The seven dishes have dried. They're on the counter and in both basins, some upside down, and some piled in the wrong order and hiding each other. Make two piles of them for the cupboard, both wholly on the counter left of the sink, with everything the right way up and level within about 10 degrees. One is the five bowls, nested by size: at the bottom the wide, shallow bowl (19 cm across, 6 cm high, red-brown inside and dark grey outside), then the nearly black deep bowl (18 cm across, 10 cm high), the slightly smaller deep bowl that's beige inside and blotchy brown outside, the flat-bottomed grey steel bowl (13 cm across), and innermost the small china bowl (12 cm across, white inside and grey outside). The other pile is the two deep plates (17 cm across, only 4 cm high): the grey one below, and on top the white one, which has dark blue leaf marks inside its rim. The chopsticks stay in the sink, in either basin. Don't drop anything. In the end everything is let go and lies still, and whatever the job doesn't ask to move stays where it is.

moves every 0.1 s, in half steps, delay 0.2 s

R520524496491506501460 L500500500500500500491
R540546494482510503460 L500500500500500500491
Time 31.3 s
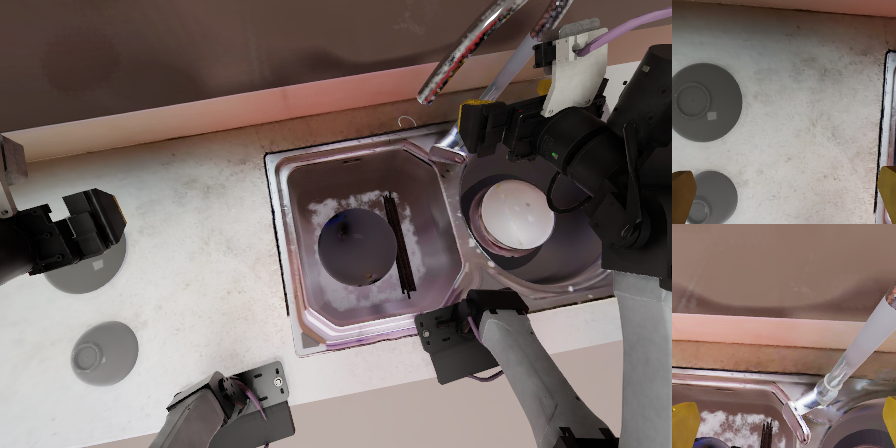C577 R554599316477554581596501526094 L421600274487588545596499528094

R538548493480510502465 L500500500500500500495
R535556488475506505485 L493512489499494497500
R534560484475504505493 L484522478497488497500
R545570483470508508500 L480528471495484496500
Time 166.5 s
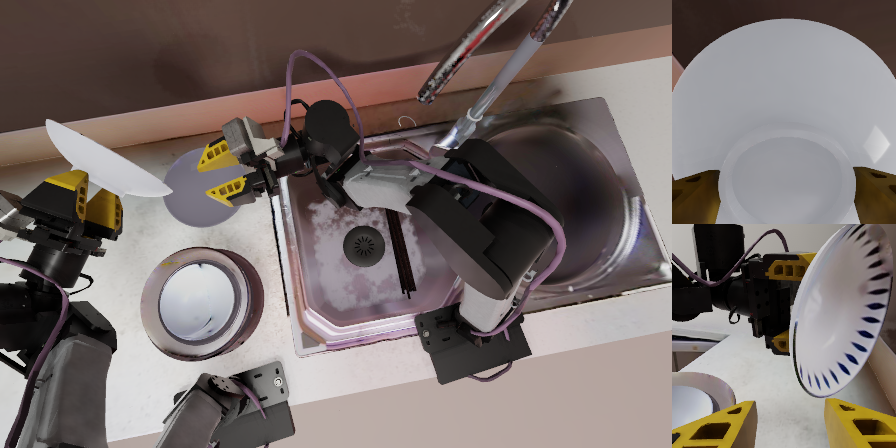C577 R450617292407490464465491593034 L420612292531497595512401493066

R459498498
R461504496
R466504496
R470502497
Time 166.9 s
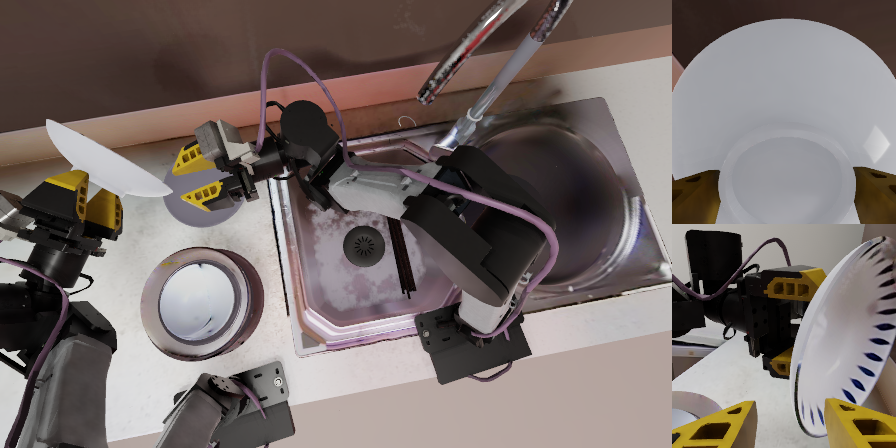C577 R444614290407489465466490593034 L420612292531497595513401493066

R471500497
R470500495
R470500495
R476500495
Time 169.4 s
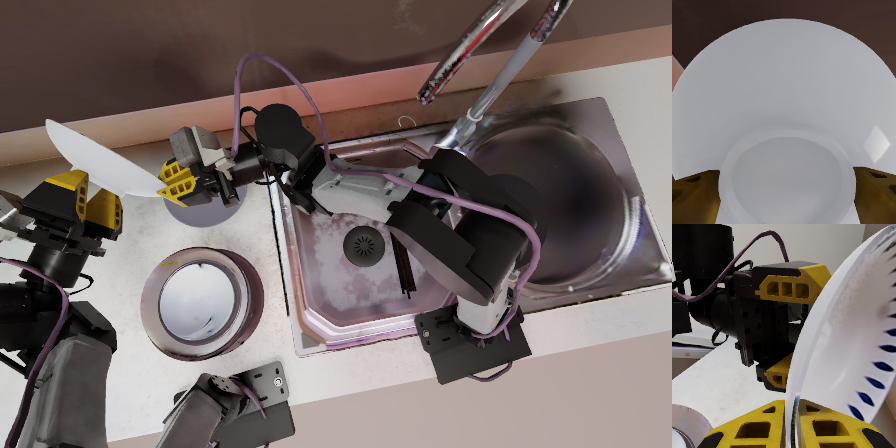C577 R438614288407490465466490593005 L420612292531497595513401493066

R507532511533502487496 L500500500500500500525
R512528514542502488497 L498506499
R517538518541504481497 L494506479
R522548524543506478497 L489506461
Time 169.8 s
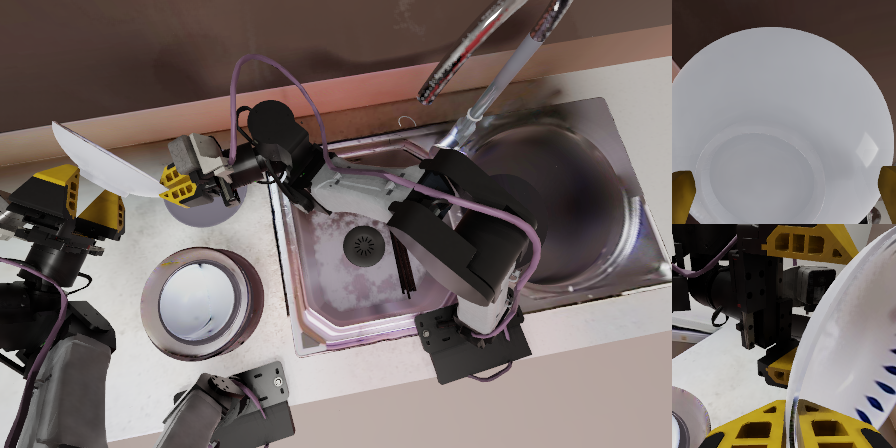C577 R437617288407496463464481592004 L419611292530497595513401493095

R527560529541508475497 L489506461498502508500
R528552530547506477497 L492512470491502510500
R524520522558498489497 L495528484485504508500
R519494519564492495497 L484536491481502507500
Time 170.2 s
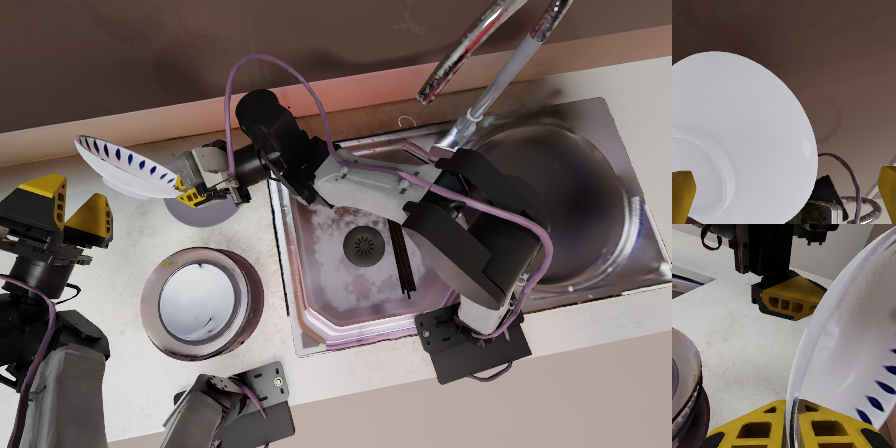C577 R439629291407517467463472589004 L417609288530496595519402490095

R519478519568490498497 L477546493477498506500
R519476519568488498497 L477550493476498503500
R519474519566486497497 L478552491475498505500
R519470521564486497497 L478554489475498507500
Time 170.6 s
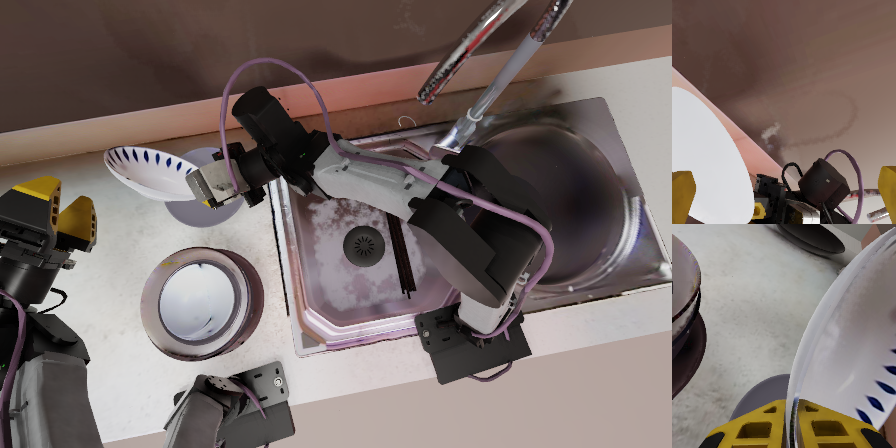C577 R443640295411537472457459580004 L415607287531503595531405493095

R516466524564486497497 L476558490473500506500
R516466524562486496497 L474564490471500506500
R515466526560484496497 L472568489469500507500
R513464527560484496497 L473570485467500511500
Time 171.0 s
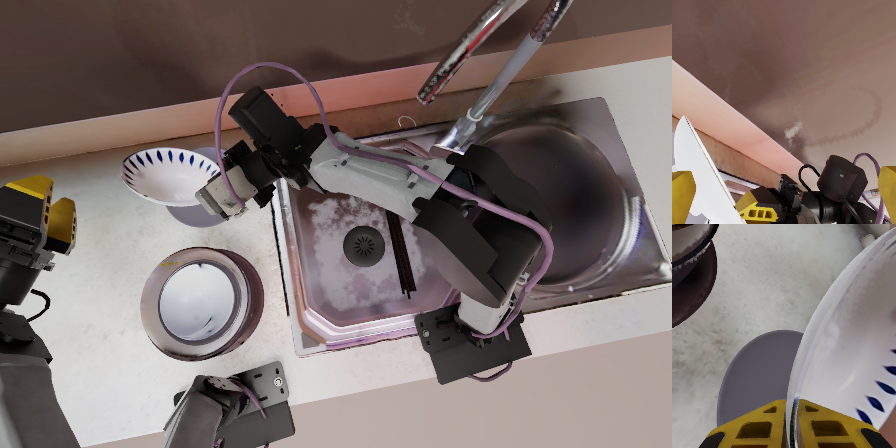C577 R447647298419554479447446566004 L410607287529512595543410498095

R508462528558482495497 L474568483465502512500
R506464527558482495497 L476566482463504511500
R501466523556482494497 L478564483461506511500
R500470521555482492497 L483564482461506511500
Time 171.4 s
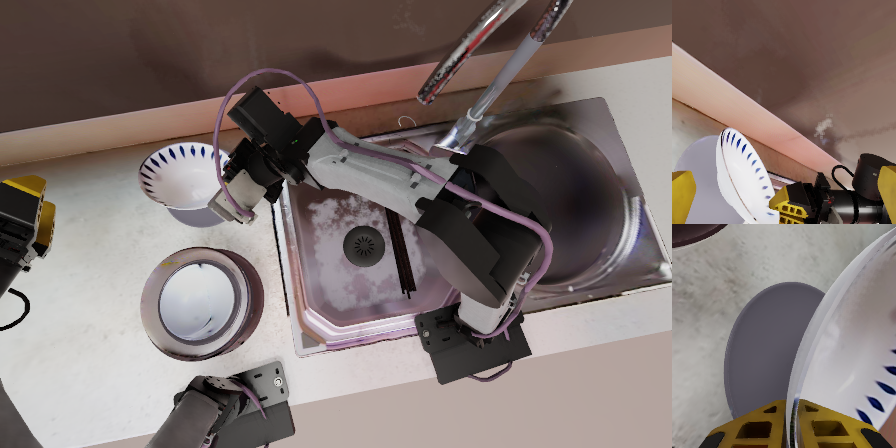C577 R451651301426567488438440550004 L405610287527523594554416505095

R497472518554482489497 L483564480460508508500
R494470519552482489497 L486562479460508508500
R488484517540486498497 L486560479460510506500
R485494516527490506497 L490558478461510505500
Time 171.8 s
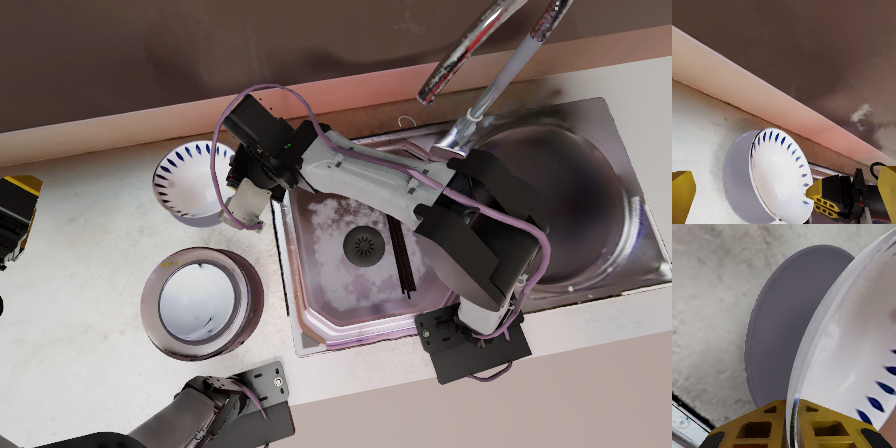C577 R454656304438579501425440528004 L398612287524540589568428514095

R483496516517494512497 L498554479467508498500
R482504511510496514497 L501552477468508496500
R481506507508496515497 L503550478468508496500
R480502504505496516497 L500548481470508495500
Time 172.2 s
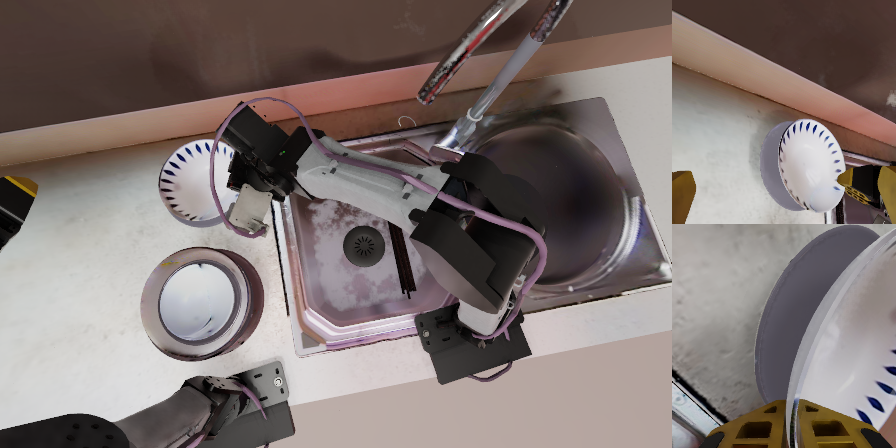C577 R455658306443581508420442517004 L393614287521552583577439519095

R478490504505496518497 L506546481474506490500
R475484505505496518497 L510546482474504488500
R475484505504496520497 L510546482474504488500
R476488503505496518497 L507542485476506490500
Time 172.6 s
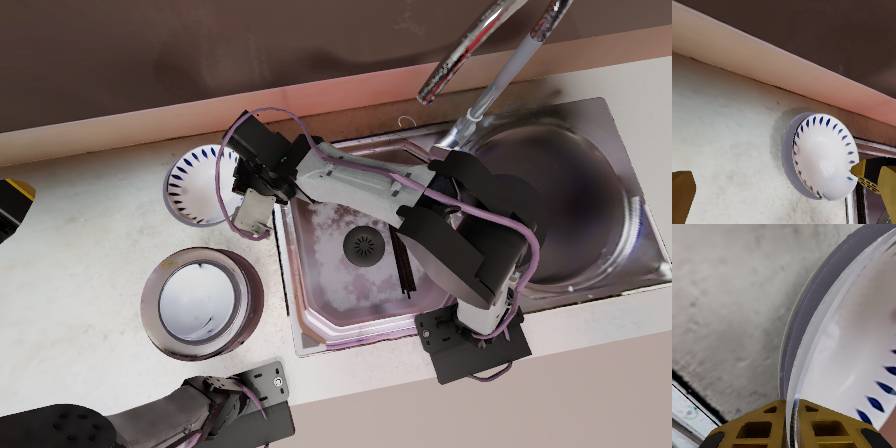C577 R455663306444582509419443516004 L390615286519559578582447521095

R479492502503498518497 L507542485476506490500
R479492502503498518497 L509544486476506488500
R480486502503498516497 L515544486478504485500
R481484500502498515497 L519542485481504481500
